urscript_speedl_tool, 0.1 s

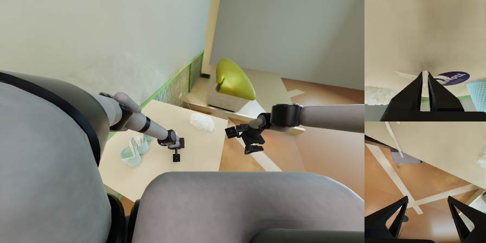R 297 452 283, -1 100 -2, -1 2 100, 90. L -36 659 398, -3 93 36, -100 -1 -6, 11. Base. Camera 682, 1 72 69, 100 -1 0

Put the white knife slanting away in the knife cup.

speedl(in_tool([0.000, 0.000, 0.000, 0.00, 0.00, 0.00]), a=5) # right
rq_move(1) # right
speedl(in_tool([0.000, -0.003, 0.000, 0.00, 0.00, 0.00]), a=5) # left
rq_move(232) # left
set_base([0.000, 0.000, 0.00])
